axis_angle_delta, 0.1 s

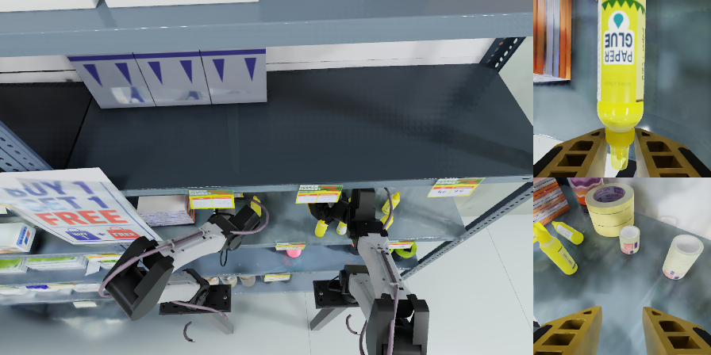R 255 -144 130, 64 57 -51, 63 -77 -8, 31. L 198 168 40, 47 32 -82, 5 -94 -34, 20. Camera -183 16 984, 52 -1 -85, -4 -100 -1

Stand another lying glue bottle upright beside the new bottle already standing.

right position: -1.0 -3.0 2.6; rotation: -0.02 -0.99 0.13 4.6; gripper: 3.8
left position: 1.2 -0.8 1.8; rotation: 0.78 -0.30 -0.55 10.0; gripper: 0.7
